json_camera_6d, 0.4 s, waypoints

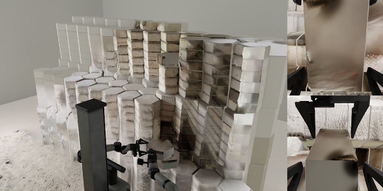R 55 452 2014, -9 -34 94, 0 -94 -34, 88. L 28 420 2109, 99 3 -10, 1 94 35, 90. Base. Camera 1740, 0 -94 -34
{"right": {"position": [0.055, 0.452, 2.014], "rotation": [-0.996, 0.028, -0.084, 0.002, -0.941, -0.340], "gripper": 0.088}, "left": {"position": [0.028, 0.420, 2.109], "rotation": [-0.101, 0.344, -0.933, 0.006, 0.938, 0.346], "gripper": 0.090}, "base": [0.000, 0.000, 0.000]}

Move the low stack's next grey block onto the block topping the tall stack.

{"right": {"position": [0.060, 0.453, 2.027], "rotation": [-0.997, 0.027, -0.078, 0.001, -0.942, -0.335], "gripper": 0.090}, "left": {"position": [0.041, 0.419, 2.109], "rotation": [-0.101, 0.345, -0.933, 0.006, 0.938, 0.346], "gripper": 0.090}, "base": [0.000, 0.000, 0.000]}
